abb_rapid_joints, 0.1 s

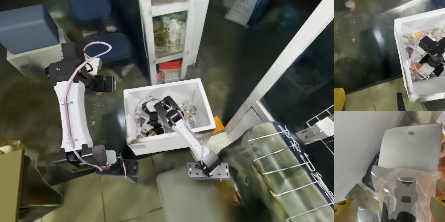R joints 41 170 117 -60 -16 -99, 263 67 121, -45 -3 -89, 60 73 -33, 69. L joints 14 76 98 -84 5 11, 270 275 641, 48 3 -87, 3 -100 -1, 94. Camera -155 -16 1212, 48 1 -88, 3 -100 1
T_ROB_R: MoveAbsJ [41.5,169.5,117.3,-59.9,-16.2,-98.9], vmax, fine, tool0;
T_ROB_R: g_MoveTo 69.2;
T_ROB_L: MoveAbsJ [13.7,76.3,98.2,-83.6,5.1,10.9], vmax, fine, tool0;
T_ROB_L: g_MoveTo 94.4;

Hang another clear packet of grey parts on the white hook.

T_ROB_R: MoveAbsJ [41.8,170.8,116.5,-55.8,-17.2,-98.3], vmax, fine, tool0;
T_ROB_R: g_MoveTo 70.0;
